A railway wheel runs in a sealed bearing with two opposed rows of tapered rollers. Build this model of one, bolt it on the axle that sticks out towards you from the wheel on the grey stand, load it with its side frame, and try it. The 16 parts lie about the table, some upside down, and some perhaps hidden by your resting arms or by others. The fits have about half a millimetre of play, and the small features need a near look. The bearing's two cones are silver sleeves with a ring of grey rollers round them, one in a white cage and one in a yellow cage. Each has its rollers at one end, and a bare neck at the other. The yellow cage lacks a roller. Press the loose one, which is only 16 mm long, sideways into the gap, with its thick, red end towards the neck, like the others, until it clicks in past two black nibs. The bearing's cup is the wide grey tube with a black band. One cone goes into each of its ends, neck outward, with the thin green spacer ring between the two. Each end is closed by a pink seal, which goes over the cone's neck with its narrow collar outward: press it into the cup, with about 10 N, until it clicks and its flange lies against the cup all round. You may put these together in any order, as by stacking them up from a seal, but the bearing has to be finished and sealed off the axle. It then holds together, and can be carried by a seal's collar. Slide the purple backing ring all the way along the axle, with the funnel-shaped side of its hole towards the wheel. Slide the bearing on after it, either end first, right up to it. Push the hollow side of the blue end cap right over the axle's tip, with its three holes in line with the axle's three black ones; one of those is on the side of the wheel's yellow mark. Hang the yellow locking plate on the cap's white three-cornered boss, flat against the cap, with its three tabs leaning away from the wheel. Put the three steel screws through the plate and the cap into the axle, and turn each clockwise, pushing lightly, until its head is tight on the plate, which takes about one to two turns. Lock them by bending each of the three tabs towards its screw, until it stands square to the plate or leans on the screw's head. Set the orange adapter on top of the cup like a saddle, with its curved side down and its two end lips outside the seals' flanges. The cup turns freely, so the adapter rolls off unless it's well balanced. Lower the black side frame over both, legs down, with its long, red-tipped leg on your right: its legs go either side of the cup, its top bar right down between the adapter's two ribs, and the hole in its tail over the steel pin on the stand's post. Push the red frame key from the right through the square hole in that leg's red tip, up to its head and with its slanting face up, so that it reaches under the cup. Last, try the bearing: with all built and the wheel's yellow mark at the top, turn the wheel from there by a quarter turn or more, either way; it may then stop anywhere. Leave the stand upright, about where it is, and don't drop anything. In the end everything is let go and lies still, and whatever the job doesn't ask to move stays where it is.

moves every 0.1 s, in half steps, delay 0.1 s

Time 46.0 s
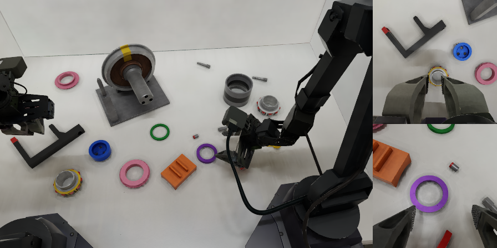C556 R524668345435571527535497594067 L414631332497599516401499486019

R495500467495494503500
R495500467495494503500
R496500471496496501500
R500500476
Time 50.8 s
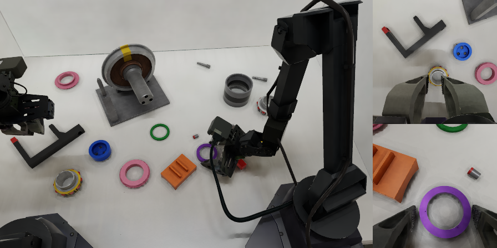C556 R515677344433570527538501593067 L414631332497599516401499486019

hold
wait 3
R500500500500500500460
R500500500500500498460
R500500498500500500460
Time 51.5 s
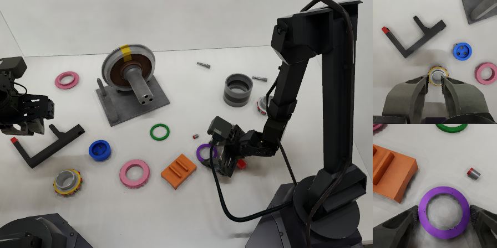C556 R515677344433570527538500593062 L414631332497599516401499486019

R500500500500500500460
R502500498500500500460
R502482500
R500462498
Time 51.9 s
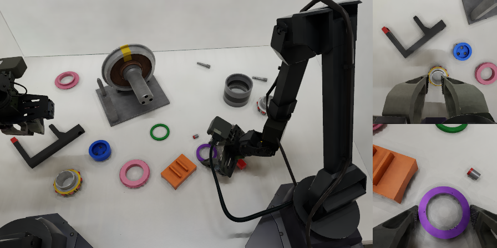C556 R515677344434570527538500593062 L414631332497599516401499486019

R500448498
R501446494
R503466494
R503484494
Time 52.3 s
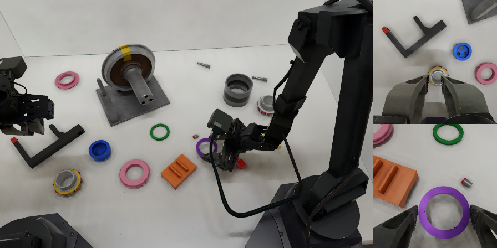C556 R514670345434569527538499593062 L414631332497599516401499486019

R503494492
R503496494
R501496496
hold
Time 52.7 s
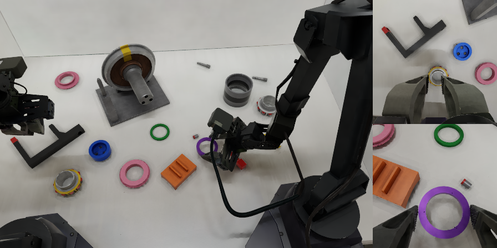C556 R515669344434570527537500593062 L414631332497599516401499486019

hold
hold
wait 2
R498492500500496498490
R494486499503492496490
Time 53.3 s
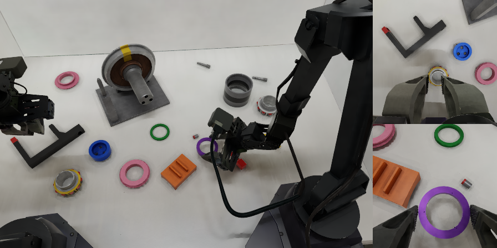C556 R515668344433570527538500593062 L414631332497599516401499486019

R492476499507484491490
R488470500512476488490
R485474508519472485490
R483482518525470482490
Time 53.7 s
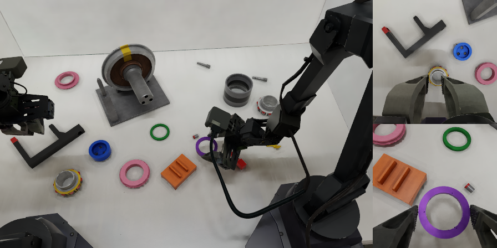C556 R514665342435572523528495596062 L414631332497599516401499486019

R481492521527468482490
R478498525527466482490
R476500527527468482490
R476500527529468482490
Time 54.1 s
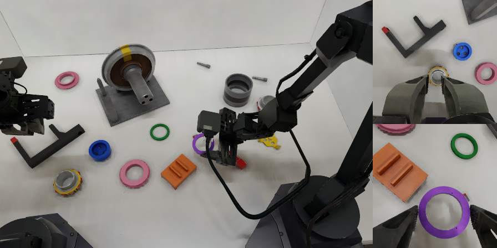C556 R511664345440577520504477597062 L414631332497599516401499486019

R476498527529468484490
R474498526527468484490
R473498528527468484490
R474498526527468484490
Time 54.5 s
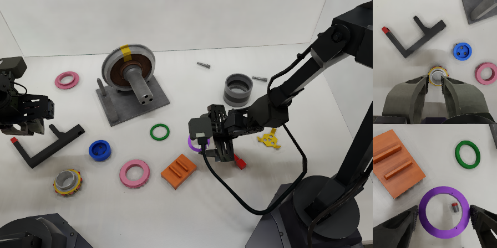C556 R507664347444580521481463591062 L414631332497599516401499486019

R474498526527468484490
R474500524527468482490
R474500524525470482490
R471496528527470482490
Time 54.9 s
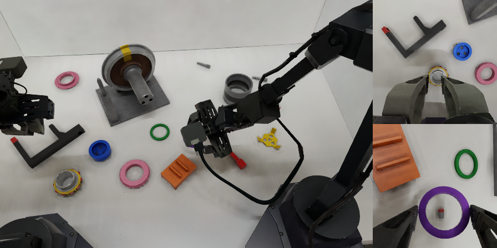C556 R504663350447582522462453580062 L414631332497599516401499486019

R469494528527468482490
R469494528527468484490
R468492527527468484490
R468490527527470484490
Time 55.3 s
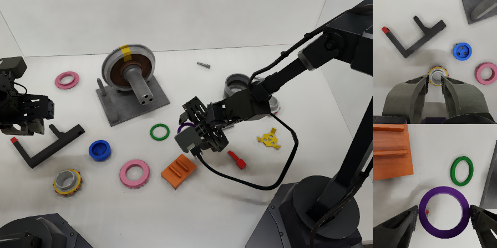C556 R500662353452584525440447560062 L414631332497599516401499486019

R466488525527470482490
R466488527529470482490
R466486527529470482490
R466486527527470482490
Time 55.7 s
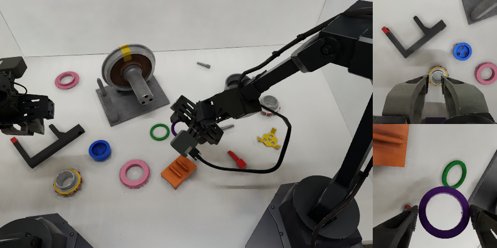C556 R496660355455585529425447540062 L414631332497599516401499486019

R466484525527472482490
R468484525527472480490
R466480525529472480490
R468478527529472480490
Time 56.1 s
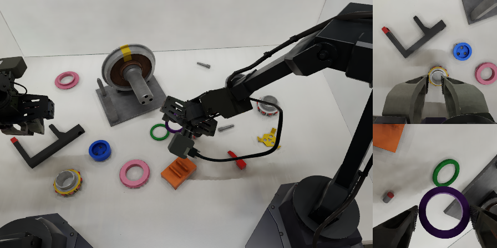C556 R491658358460584535413453514062 L414631332497599516401499486019

R466474527529472480490
R466474527529474480490
R464472525529476480490
R462470523531476480490
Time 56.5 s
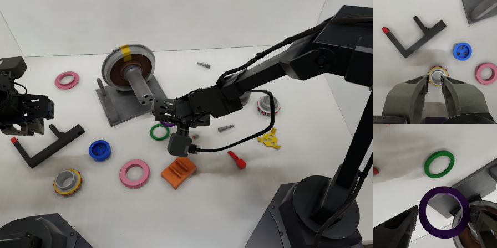C556 R486654361464583543407464491062 L414631332497599516401499486019

R460466524532476479490
R460462524532476479490
R458460522532476479490
R458458522533476481490
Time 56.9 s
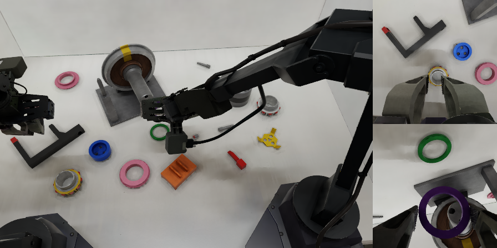C556 R481648363467579552406480471062 L414631332497599516401499486019

R460458520531478482490
R463458519531480482490
R469466516522486487490
R474472514518492491490
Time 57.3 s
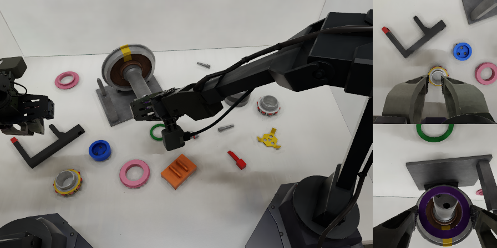C556 R477643365468574559409493459062 L414631332497599516401499486019

R480480513511496496490
R486488512506498499490
R488490512
R490490513
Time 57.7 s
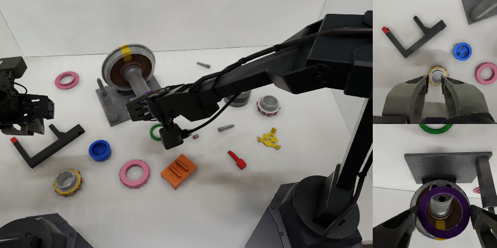C556 R475642365468572561410498456062 L414631332497599516401499486019

R490494511
R490492511
R494492511
R495496507
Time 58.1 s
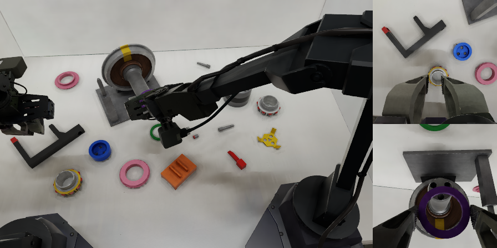C556 R474641366468572562410498456062 L414631332497599516401499486019

R499498506
hold
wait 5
R500510502
R499520506498500498490
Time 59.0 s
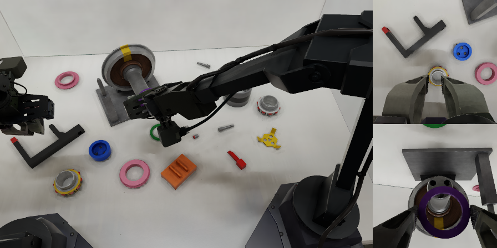C556 R474641366468571562411499455062 L414631332497599516401499486019

R499534506494500497490
R498536510492500499490
R499534508494500499490
R497528506494500499490
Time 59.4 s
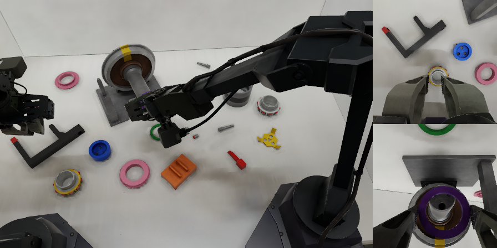C556 R473646368469573560411499455062 L414631332497599516401499486019

R497516504
R497512504
R495512505
R495514505
